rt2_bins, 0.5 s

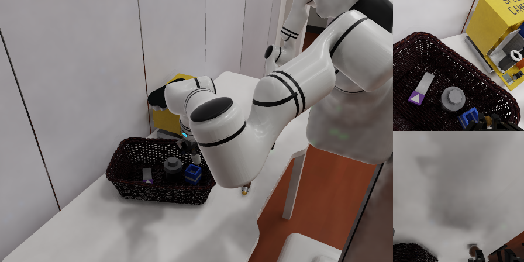R 210 -37 55, -19 74 -64, -97 -24 0, 35. L 339 153 143, 30 -47 -83, -50 -82 28, 14. Camera -50 783 731, 42 -70 -58, -86 -51 0

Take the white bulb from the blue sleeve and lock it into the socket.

0 128 128 128 128 128 128 107 119 140 138 111 183 168 255
